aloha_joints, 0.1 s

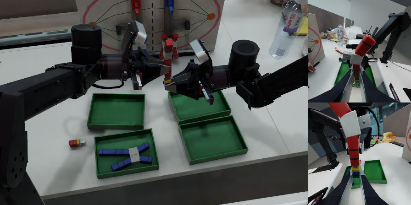R joints 23 109 48 59 -69 12, 319 5 163, -3 100 -1, 96 3 -26, 15. L joints -20 95 61 11 68 10, 332 16 216, 1 -99 -14, -97 -4 24, 16. Camera -148 109 715, 60 -8 -79, -14 -99 0
[-0.354, 1.660, 1.064, 0.192, 1.185, 0.177, 0.18, 0.400, 1.907, 0.845, 1.031, -1.205, 0.210, 0.18]

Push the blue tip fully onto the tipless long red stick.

[-0.357, 1.661, 1.060, 0.188, 1.181, 0.176, 0.00, 0.398, 1.886, 0.864, 1.015, -1.209, 0.219, 0.00]
